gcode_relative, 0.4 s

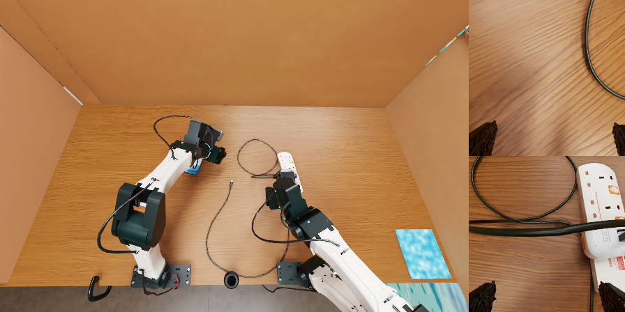R 279 -163 141, 66 2 -76, 7 -100 4, 69. L 454 67 95, 38 -43 -81, -51 -84 21, 73. Camera 63 12 851, 44 -2 -90, -1 -100 2

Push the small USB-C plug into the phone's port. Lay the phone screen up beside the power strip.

T1 G91 G1 X-2.7 Y44.1 Z-4.0 A-0.2 B-3.7 C-4.5 S53.5
T2 G91 G1 X2.8 Y44.6 Z0.4 A4.9 B-0.2 C6.3 S91.7
